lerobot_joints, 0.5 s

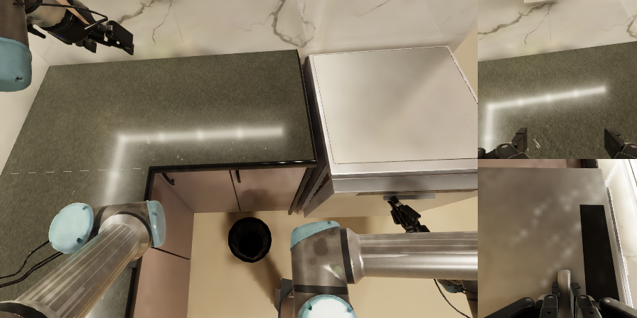R joints 7 -21 96 -66 -29 -100, 456 -538 728, 70 71 8, -8 -3 100, 16. L joints -75 -55 -112 -77 84 -168, 383 302 1280, 45 10 -89, 19 -98 -1, 88. Camera 33 -155 1662, 40 21 -89, 33 -94 -7
{"right_j1.pos": 6.8, "right_j2.pos": -20.9, "right_j3.pos": 95.9, "right_j4.pos": -65.8, "right_j5.pos": -28.6, "right_j6.pos": -100.1, "right_grip.pos": 18, "left_j1.pos": -75.5, "left_j2.pos": -55.1, "left_j3.pos": -111.6, "left_j4.pos": -76.5, "left_j5.pos": 84.3, "left_j6.pos": -167.6, "left_grip.pos": 100}

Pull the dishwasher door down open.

{"right_j1.pos": 2.5, "right_j2.pos": -17.0, "right_j3.pos": 93.0, "right_j4.pos": -61.4, "right_j5.pos": -33.7, "right_j6.pos": -106.0, "right_grip.pos": 0, "left_j1.pos": -75.5, "left_j2.pos": -55.1, "left_j3.pos": -111.6, "left_j4.pos": -76.5, "left_j5.pos": 84.3, "left_j6.pos": -167.6, "left_grip.pos": 100}
